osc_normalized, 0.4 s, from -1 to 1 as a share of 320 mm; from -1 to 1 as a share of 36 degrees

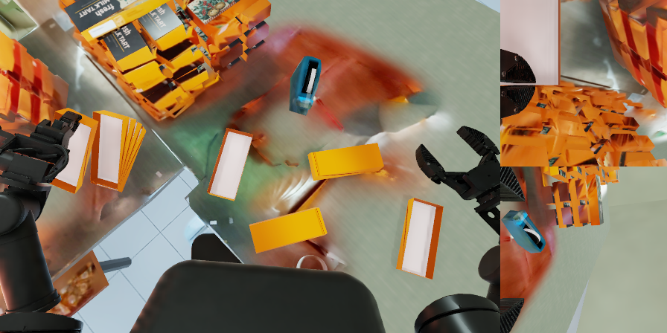R 371 -435 353, 89 38 -27, 39 -92 -2, 105. L 461 456 278, 71 11 -69, 65 -47 60, 2. Camera 150 1 973, 24 -1 -97, -2 -100 0

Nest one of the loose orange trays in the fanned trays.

[0.000, 0.000, 0.000, 0.000, 0.000, 0.000, -1.00, 0.004, -0.060, 0.025, -0.342, 0.057, 0.163, 1.00]
